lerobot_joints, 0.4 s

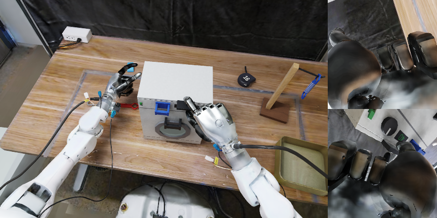R joints -78 -56 -16 -138 -66 -9 -26, 428 -30 303, 63 65 -43, -45 -15 -88, 24, tips 5 -141 242, 5 -173 242, 13 -140 144, 30 -147 140, 45 -146 123. L joints 49 30 23 -76 -36 -15 -2, 661 179 168, 46 -87 18, 81 33 -48, 95, tips -53 107 240, -57 217 239, -17 145 148, 0 152 138, 18 158 127. Camera 38 -11 887, 54 7 -84, 14 -99 0
{"right_j1.pos": -78.4, "right_j2.pos": -56.3, "right_j3.pos": -16.2, "right_j4.pos": -138.1, "right_j5.pos": -66.1, "right_j6.pos": -9.5, "right_j7.pos": -26.4, "right_grip.pos": 25, "right_thumb_x.pos": 5.2, "right_thumb_y.pos": -140.8, "right_thumb_z.pos": 241.7, "right_index_x.pos": 4.9, "right_index_y.pos": -172.8, "right_index_z.pos": 241.8, "right_middle_x.pos": 12.8, "right_middle_y.pos": -139.8, "right_middle_z.pos": 144.2, "right_ring_x.pos": 29.6, "right_ring_y.pos": -147.1, "right_ring_z.pos": 139.6, "right_little_x.pos": 45.1, "right_little_y.pos": -146.3, "right_little_z.pos": 122.5, "left_j1.pos": 49.2, "left_j2.pos": 30.0, "left_j3.pos": 22.7, "left_j4.pos": -76.3, "left_j5.pos": -36.2, "left_j6.pos": -15.2, "left_j7.pos": -2.5, "left_grip.pos": 100, "left_thumb_x.pos": -52.8, "left_thumb_y.pos": 106.6, "left_thumb_z.pos": 239.6, "left_index_x.pos": -56.8, "left_index_y.pos": 217.2, "left_index_z.pos": 239.3, "left_middle_x.pos": -16.6, "left_middle_y.pos": 144.8, "left_middle_z.pos": 148.5, "left_ring_x.pos": -0.3, "left_ring_y.pos": 151.7, "left_ring_z.pos": 137.7, "left_little_x.pos": 18.3, "left_little_y.pos": 157.8, "left_little_z.pos": 127.4}

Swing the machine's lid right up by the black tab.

{"right_j1.pos": -72.8, "right_j2.pos": -57.2, "right_j3.pos": -13.0, "right_j4.pos": -136.7, "right_j5.pos": -60.0, "right_j6.pos": -4.0, "right_j7.pos": -29.4, "right_grip.pos": 25, "right_thumb_x.pos": 5.2, "right_thumb_y.pos": -140.8, "right_thumb_z.pos": 241.7, "right_index_x.pos": 4.9, "right_index_y.pos": -172.8, "right_index_z.pos": 241.8, "right_middle_x.pos": 12.8, "right_middle_y.pos": -139.8, "right_middle_z.pos": 144.2, "right_ring_x.pos": 29.6, "right_ring_y.pos": -147.1, "right_ring_z.pos": 139.6, "right_little_x.pos": 45.1, "right_little_y.pos": -146.3, "right_little_z.pos": 122.5, "left_j1.pos": 49.2, "left_j2.pos": 30.0, "left_j3.pos": 22.7, "left_j4.pos": -76.3, "left_j5.pos": -36.2, "left_j6.pos": -15.2, "left_j7.pos": -2.5, "left_grip.pos": 100, "left_thumb_x.pos": -52.8, "left_thumb_y.pos": 106.6, "left_thumb_z.pos": 239.6, "left_index_x.pos": -56.8, "left_index_y.pos": 217.2, "left_index_z.pos": 239.3, "left_middle_x.pos": -16.6, "left_middle_y.pos": 144.8, "left_middle_z.pos": 148.5, "left_ring_x.pos": -0.3, "left_ring_y.pos": 151.7, "left_ring_z.pos": 137.7, "left_little_x.pos": 18.3, "left_little_y.pos": 157.8, "left_little_z.pos": 127.4}
